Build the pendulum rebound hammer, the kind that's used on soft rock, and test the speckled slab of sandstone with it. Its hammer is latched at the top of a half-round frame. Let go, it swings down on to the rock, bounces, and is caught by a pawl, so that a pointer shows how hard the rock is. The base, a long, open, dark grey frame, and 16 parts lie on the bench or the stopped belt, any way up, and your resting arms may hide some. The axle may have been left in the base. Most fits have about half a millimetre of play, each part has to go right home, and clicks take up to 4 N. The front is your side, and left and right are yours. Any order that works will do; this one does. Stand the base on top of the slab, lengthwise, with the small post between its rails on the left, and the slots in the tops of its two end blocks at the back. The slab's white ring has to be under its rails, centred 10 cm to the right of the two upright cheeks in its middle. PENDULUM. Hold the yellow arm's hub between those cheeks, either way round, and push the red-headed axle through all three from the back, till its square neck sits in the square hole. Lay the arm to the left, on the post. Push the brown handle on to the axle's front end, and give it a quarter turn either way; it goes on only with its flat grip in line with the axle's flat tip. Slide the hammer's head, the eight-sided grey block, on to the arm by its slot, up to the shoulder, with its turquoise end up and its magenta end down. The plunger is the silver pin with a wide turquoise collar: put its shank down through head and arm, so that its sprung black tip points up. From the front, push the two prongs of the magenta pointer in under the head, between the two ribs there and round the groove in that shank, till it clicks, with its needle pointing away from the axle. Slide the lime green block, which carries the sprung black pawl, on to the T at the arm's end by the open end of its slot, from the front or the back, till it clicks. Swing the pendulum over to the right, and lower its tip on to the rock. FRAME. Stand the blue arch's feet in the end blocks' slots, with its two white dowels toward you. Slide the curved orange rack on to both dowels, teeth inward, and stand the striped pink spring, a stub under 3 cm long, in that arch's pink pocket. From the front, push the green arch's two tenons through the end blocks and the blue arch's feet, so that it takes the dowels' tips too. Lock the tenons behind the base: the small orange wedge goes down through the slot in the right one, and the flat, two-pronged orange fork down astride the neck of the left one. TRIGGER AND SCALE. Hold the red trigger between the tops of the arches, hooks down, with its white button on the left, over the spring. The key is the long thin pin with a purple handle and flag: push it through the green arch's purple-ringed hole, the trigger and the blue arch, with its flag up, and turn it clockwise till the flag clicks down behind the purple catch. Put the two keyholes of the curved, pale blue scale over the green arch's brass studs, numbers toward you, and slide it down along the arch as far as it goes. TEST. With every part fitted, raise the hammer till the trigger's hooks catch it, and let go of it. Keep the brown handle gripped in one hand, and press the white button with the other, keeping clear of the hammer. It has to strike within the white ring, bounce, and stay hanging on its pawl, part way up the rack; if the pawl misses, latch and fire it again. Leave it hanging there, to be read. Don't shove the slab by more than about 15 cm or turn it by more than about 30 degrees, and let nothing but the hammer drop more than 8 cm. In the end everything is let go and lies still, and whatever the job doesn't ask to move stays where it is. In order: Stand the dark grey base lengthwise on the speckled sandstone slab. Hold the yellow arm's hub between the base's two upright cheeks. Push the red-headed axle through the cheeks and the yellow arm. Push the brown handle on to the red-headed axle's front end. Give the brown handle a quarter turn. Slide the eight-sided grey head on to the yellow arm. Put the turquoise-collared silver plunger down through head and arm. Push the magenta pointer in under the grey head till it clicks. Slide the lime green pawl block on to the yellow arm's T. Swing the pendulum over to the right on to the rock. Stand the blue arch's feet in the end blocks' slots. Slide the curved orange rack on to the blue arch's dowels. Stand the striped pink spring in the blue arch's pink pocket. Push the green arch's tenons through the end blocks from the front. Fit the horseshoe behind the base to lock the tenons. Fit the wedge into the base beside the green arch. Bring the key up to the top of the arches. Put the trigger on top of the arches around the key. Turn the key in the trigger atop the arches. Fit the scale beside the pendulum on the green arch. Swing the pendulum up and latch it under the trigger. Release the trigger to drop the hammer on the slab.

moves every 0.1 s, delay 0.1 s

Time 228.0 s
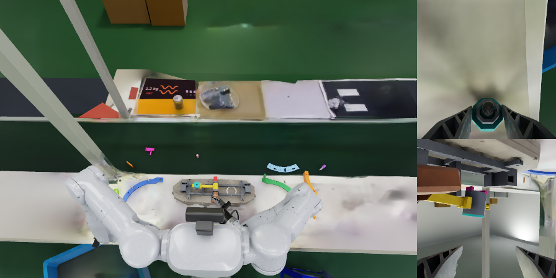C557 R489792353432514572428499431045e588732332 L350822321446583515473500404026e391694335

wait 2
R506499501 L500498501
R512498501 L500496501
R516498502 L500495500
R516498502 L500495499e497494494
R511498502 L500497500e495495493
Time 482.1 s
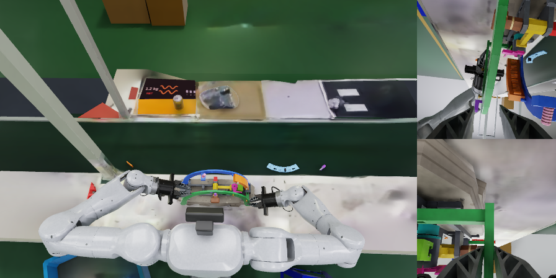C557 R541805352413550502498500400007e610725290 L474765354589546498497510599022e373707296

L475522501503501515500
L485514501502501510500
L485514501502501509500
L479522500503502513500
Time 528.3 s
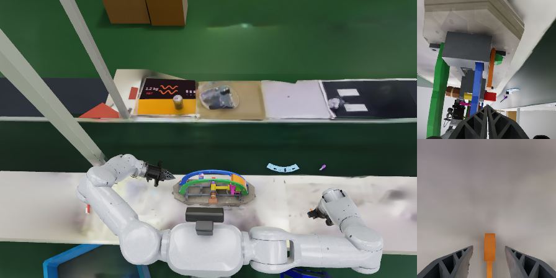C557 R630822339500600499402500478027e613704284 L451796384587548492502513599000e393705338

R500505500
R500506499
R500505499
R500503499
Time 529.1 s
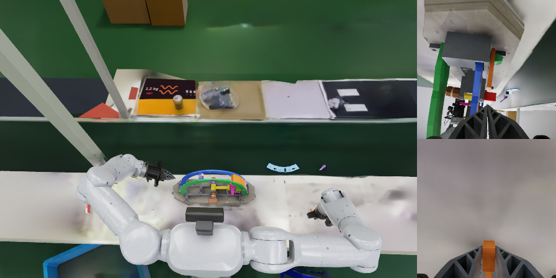C557 R630824338500600498402500478009e613706285 L451796384587548492502513599000e393705338

R500500501501500500492
R500500500500500500492
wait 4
R500498500 L500494502500501499540
R500495500 L501489504501501498540
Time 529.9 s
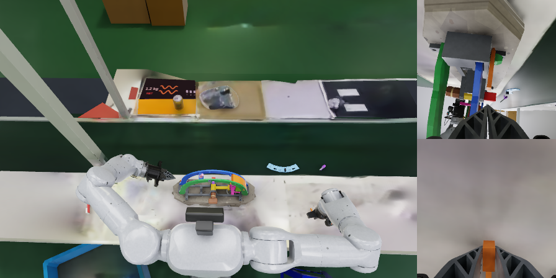C557 R630824338500600499402500478009e613706285 L451795383587548491503513599010e393705338

R500494500 L501485507503501497530
R501494500 L501485506503501497510
R498493502 L503486507503501498500
R496491503500498501492 L506487506502501498500
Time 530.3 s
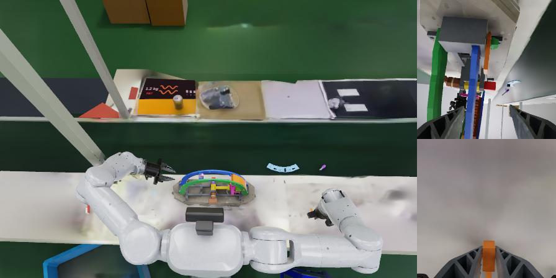C557 R630822338500600498402500478009e613704284 L451790386589546491505510599040e392704337

R495490505 L509487505502501497500
R496490505501498501492 L509487505502501497500
R496491505 L509487505502501498500
R496491504501498501492 L509486505503501498500
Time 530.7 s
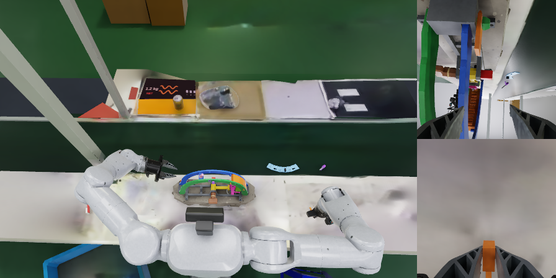C557 R628819339498600499403498475009e613702284 L454785388590543492506507600040e392702337

R496491504 L509487505502501498500
R494492506502497501492 L508488505502501498500
R490492507502496501492 L508489505502501498500
R488492507501497502492 L508489505502501498500
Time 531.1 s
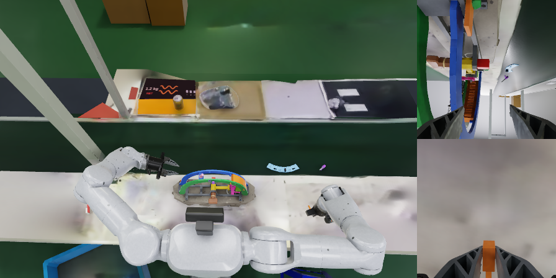C557 R625816341497600500404497471009e613701283 L457781389591541492507504600040e392701338

R488492508501497502492 L509488504502502498500
R489492509502497501492 L509488504502502498500
R489492508502496501492 L509488504502501497500
R489492507501496502492 L508488504502501497500
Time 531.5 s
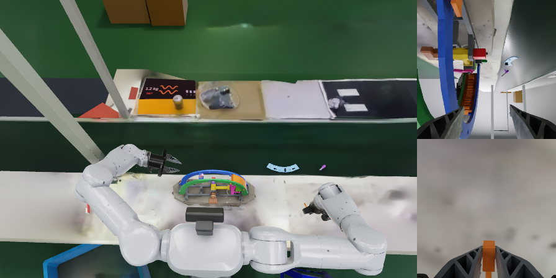C557 R620814343494600501406495467009e613700283 L460776391592538492508501600040e393700338

R490493507501497502492 L507490503
R490493507501498501492 L507489504502501499500
R489493507502497501492 L508489504502501498500
R489492508502496502492 L509488505503501498500
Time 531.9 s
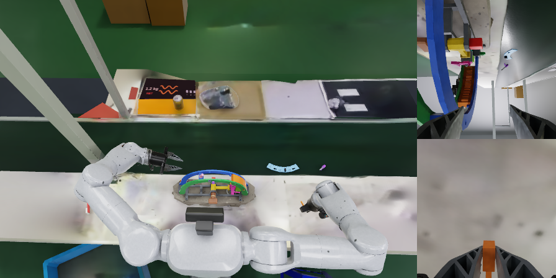C557 R615811345491600502407493463009e613699283 L462772393593536492509498600040e393699338

R489492508502496502492 L509489504502501498500
R488492509502497502492 L508488505502501498500
R488493508501497502492 L508488504502501498500
R489493508501497501492e500495504 L508488505502501498500
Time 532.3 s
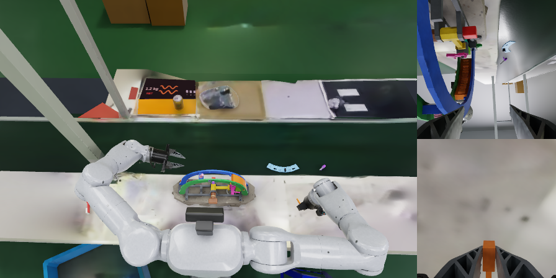C557 R611809348489599503410491458009e613699283 L465768394594534492510495599040e394698339

R489494508502497501492e500495504 L508490504502501498500
R489496502500497501492 L507490504502501498500e499502499
R489495503501497502492 L507489504502501498500e499502499
R488493507502496502492 L507489505502500498500
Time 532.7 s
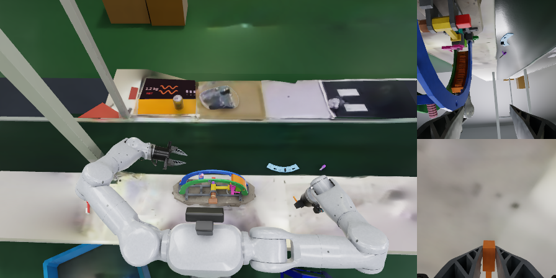C557 R606806350486599504412489454009e613698284 L468764396595532492511492599040e394698339

R488493508502496501492 L507489504502500498500
R488492508502497501492 L508488504502501498500
R487493508501497502492 L509488505502501498500
R487493508501497502492 L508489505502501498500
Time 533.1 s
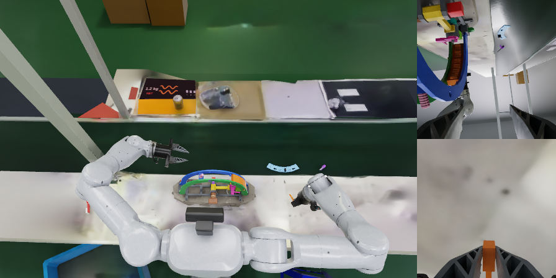C557 R601804352484599505414489450009e613698284 L471760398595529492512489599040e394698339

R488494508502497502492 L507490504
R488494507502497502492 L507490504502501498500
R488493508502496502492 L508488504503501498500
R486493508502496502492 L508489504503501498500
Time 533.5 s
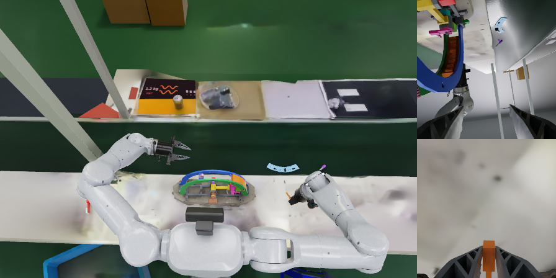C557 R597801355481598506417488446009e613698284 L473756399596527492512486598040e395697340

R486493508502497502492 L508488505
R486493508502497502492 L508488505502500498500
R487493508502497502492 L508488505502500498500
R487493508502496502492e500499504 L508488504502501498500
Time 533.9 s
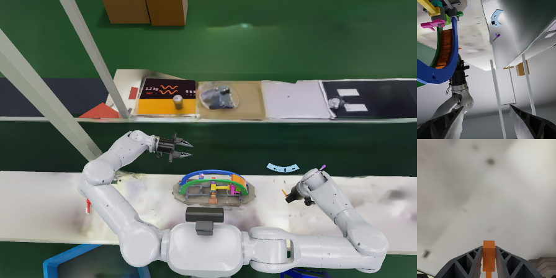C557 R592799357479597507420487442009e613699284 L476752401596525492512483598040e396696340

R488494507502497502492e500499504 L508489504502501498500
R489496503501497501492 L506491504
R488495504501497501492 L505493503502500499500
R487493507502497502492 L505493503
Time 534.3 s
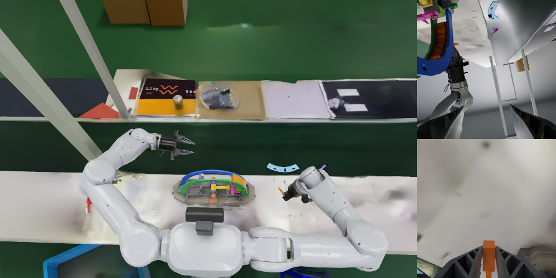C557 R587797359477597508422487438009e613699285 L478748402597524493512481597040e397696341

R486493508502496502492 L505492502501501498500
R487493508502496502492 L506492502
R485493508502497502492 L505494503502500499500
R486493508502497502492 L505494503
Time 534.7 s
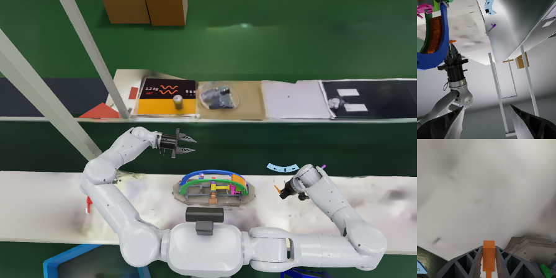C557 R582794362474596509426486434009e613701286 L480746403597522493512479597040e398695342

R487494507502497502492 L505493502501501499500
R488494507502497502492 L504495501
R487493507502497502492 L502499501
R487493508502497502492 L500500500
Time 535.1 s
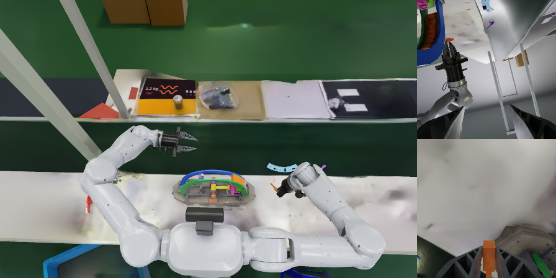C557 R578792364471595510429486431009e613704286 L481744404597521492513478597040e398695342

R486493508502497502492 Le497504499
R486493508503497502492
R486492508503496502492
R487492508503496502492
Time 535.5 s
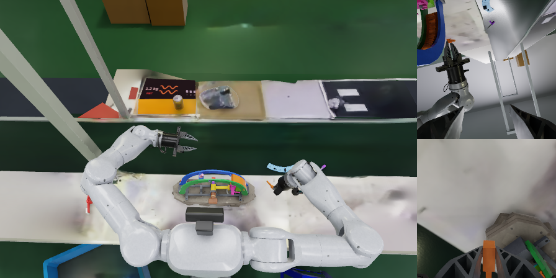C557 R573790366469594511433486427009e613707287 L481744404597521492513478597040e398696342

R487493508502497502492
R487494507502497501492
R486493508503497502492
R486492508503497502492
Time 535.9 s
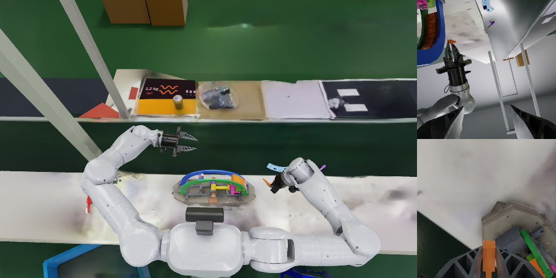C557 R568787369467593512436487424009e613711288 L481744404597521492513478597040e398696342

R487492508502497502492
R485492508502497502492
R485492509503497502492
R486492508503497502492
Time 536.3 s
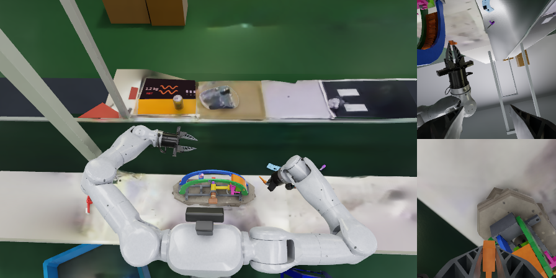C557 R563785371464592513440488421009e612714290 L481744404597521492513478597040e397696342

R488493507502497502492
R488493507502497502492
R487493508502497502492
R486493508503497502492
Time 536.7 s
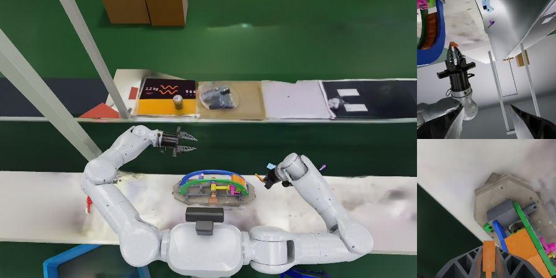C557 R559782374462591514443489418009e612718292 L481744404597521492513478597040e397696342

R486493508503497502492
R486493507502497502492
R486493507502497502492
R486493507503497502492
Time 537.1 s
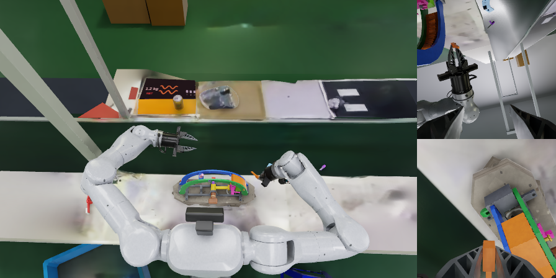C557 R554780376459590515447490416009e611721295 L481744404597521492513478597040e397696342

R488494506502497501492
R488494506502497501492
R487493507503497502492
R487493507503497502492
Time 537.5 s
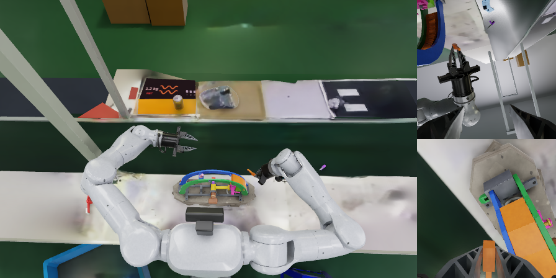C557 R549778379457589516450492414009e610723297 L481744404597521492513478597040e397696342

R486493507502497502492
R485493507502497502492e498499510
R486493508503497501492e498498510
R489492508503497501492
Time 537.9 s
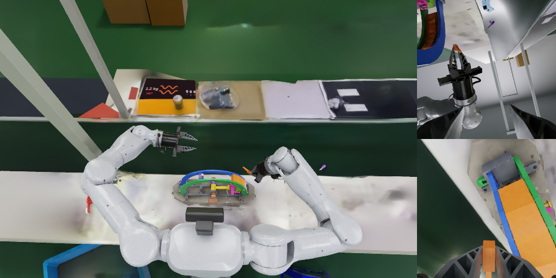C557 R544775381455588517454493411009e609724300 L481744404597521492513478597040e397696342

R489492507503497501492
R488494506502497501492
R487493507502497502492
R486493508503497502492
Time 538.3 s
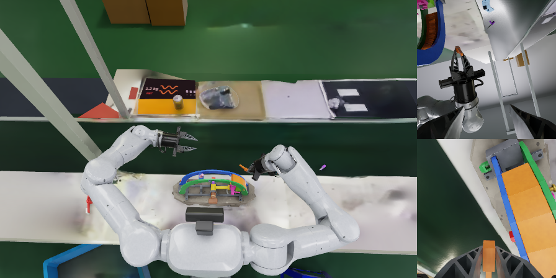C557 R539773383452586518458495409009e608725304 L481744404597521492513478597040e397696342

R487493508503497501492
R486493507503497501492e498498509
R486493507503497502492e498497509
R488492507503497501492
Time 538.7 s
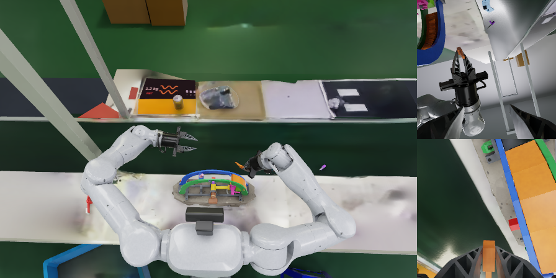C557 R534770386450585519462498408009e606726307 L481744404597521492513478597040e397696342

R489493507502497501492
R488494506502497502492
R487494507503498502492
R487493507503498501492
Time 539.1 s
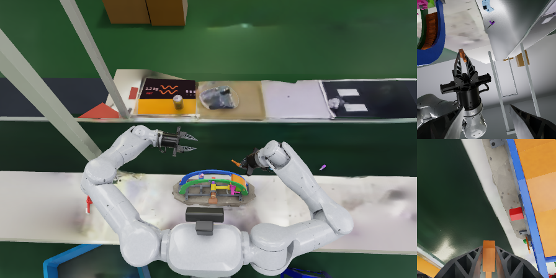C557 R530768388448583520465500406009e605727310 L481744404597521492513478597040e397696342

R487492507503497501492
R486492507503497502492
R486493507503497502492e497496510
R487493507503497501492e497494511
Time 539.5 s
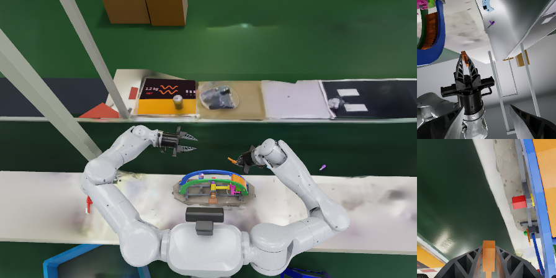C557 R525766390445581521469503405009e603727313 L481744404597521492513478597040e397696342

R490493507502497500492
R489493508503497501492
R487493507503497502492
R487493507503497501492
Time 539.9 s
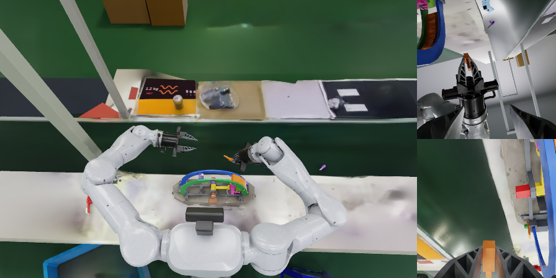C557 R520763393444580521472506404009e602727317 L481744404597521492513478597040e397696342

R487493507503497501492
R486493507503497501492
R486493507503498501492
R486493507503497502492e496495509
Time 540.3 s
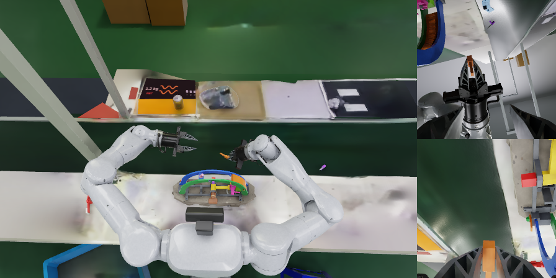C557 R515761395442578523475510404009e600727320 L481744404597521492513478597040e397696342

R488494506502497502492e497494508
R491494507503498500492
R488492507503498501492
R486492507503497501492
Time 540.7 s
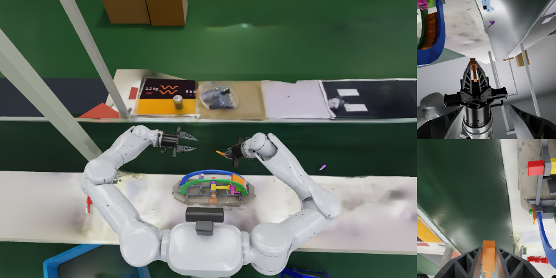C557 R511758397440576523479513403009e598726323 L481744404597521492513478597040e397696342

R487493507503497501492
R487494506503497501492
R489494505503498501492
R490494505502498501492
